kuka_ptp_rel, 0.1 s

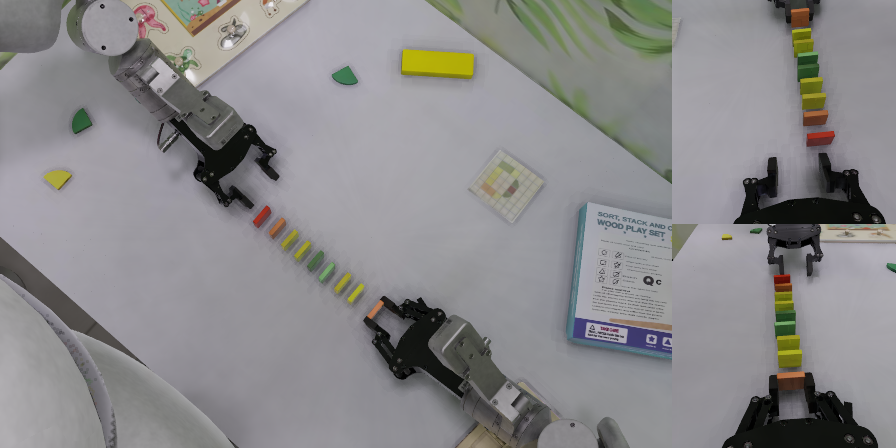R joints 45 53 -101 -82 44 -31 33, 287 -69 27, 1 93 -38, 100 -1 0, 24. L joints -56 60 105 -83 -40 -19 -40, 315 156 23, -1 -78 -63, -100 2 0, 40. Camera 166 -95 1004, 17 14 -98, 63 -77 0

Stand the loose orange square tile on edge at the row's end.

R: PTP_REL {A1 -0.10, A2 -0.37, A3 0.00, A4 0.28, A5 -0.02, A6 -0.02, A7 -0.09}
R: GRIP(16.5)
